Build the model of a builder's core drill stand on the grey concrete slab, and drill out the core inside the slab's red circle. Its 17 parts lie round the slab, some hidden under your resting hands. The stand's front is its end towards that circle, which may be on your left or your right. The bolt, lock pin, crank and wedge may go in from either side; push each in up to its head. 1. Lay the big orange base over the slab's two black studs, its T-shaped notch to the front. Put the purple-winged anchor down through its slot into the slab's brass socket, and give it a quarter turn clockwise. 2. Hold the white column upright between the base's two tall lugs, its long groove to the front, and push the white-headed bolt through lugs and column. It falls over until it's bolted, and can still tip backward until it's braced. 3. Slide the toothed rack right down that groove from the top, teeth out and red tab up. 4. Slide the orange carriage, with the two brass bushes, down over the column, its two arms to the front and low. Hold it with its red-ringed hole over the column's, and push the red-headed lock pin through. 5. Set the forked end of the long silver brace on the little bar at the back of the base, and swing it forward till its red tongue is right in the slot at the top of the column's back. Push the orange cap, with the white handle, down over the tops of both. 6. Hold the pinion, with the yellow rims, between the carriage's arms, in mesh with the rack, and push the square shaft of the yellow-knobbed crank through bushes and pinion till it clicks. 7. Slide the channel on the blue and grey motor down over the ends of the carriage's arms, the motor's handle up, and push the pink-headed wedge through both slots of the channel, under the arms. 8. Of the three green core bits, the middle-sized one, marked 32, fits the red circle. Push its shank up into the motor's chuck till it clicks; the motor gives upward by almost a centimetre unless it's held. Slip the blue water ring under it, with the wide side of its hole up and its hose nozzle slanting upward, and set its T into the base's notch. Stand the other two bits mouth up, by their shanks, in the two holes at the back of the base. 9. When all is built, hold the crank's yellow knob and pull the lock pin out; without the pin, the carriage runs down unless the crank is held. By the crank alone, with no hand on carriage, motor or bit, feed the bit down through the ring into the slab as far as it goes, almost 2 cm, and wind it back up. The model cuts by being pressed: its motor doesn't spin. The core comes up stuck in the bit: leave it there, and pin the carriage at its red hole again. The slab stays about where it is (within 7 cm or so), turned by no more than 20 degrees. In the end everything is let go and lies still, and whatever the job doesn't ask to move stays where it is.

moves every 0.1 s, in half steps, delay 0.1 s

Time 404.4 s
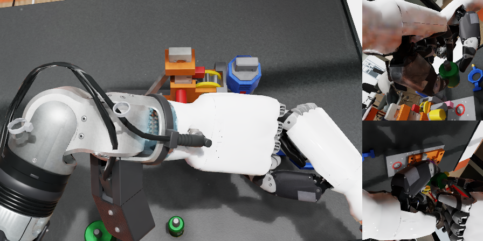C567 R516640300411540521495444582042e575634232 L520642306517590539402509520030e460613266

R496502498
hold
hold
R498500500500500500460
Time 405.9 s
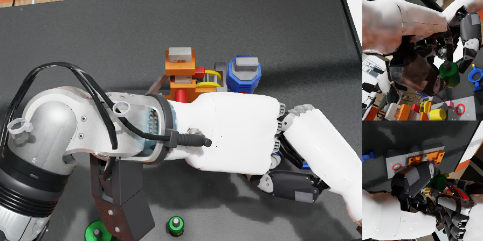C567 R515641299411540521494444583032e574634232 L520642307516590540402509520037e460613266

L500500500500500500505
hold
hold
L498492500
L496484498
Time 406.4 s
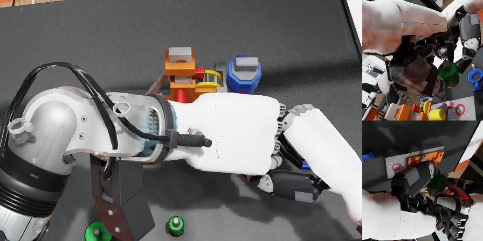C567 R515641299411540521494444583032e574634232 L520642306517590539402509520039e459612266

L497472494
L497466492
L497462490
L497462490
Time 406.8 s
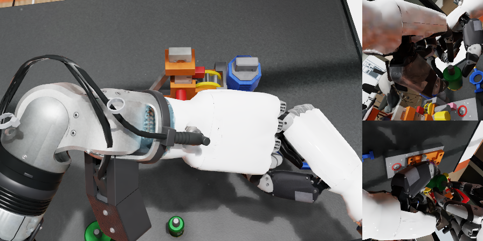C567 R515641299411540521494444583032e574634232 L519636305517590540403509521039e457609266

R505530507496510503490 L485462494498494500500
R508558513491520505490 L472460500498488498500
R508570513490522503490 L467466504498486498500
R505572505488524502490 L454478510500482498500
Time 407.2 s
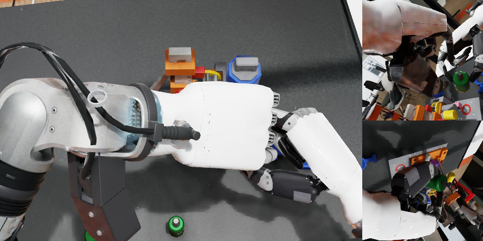C567 R516648302412538529506448585032e571636231 L514631305514591540402509515039e453607264

R507570505485528504490 L437486518502476498500
R504556502487524504490 L443488521502478496500
R507552511485522506490 L445498523504478497500
R506550515483522510490 L440512525504478499500
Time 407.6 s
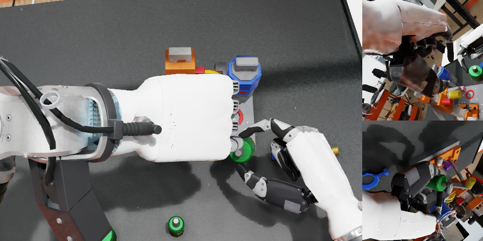C567 R518655304416537539520453586032e567638229 L505631307510591541401509505039e449607261

R504548515483520510490 L438518524506480501500
R505542521482516514490 L440524525506482503500
R505538527479514520490 L438532526506482503500
R503534525480512518490 L442530527505484505500
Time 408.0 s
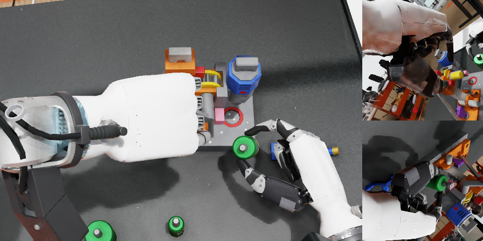C567 R520661310418534546534465587032e563639230 L495637310505591542400508495039e446610257

R501534524479508520490 L442534527505486505500
R502534529477508519490 L440542527505486507500
R501530524480506518490 L445542521503486506500
R497526520482504516490 L445542523505488507500
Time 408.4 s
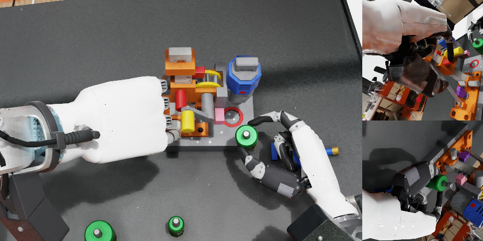C567 R521665315417530547542479588032e561640235 L486645313499590543401505488039e445613254

R497526522482502514490 L445544523505490507500
R495524520484502512490 L447542521503490506500
R494520515487502510490 L447536520501492506500
R493518509489500507490 L453528518501492506500
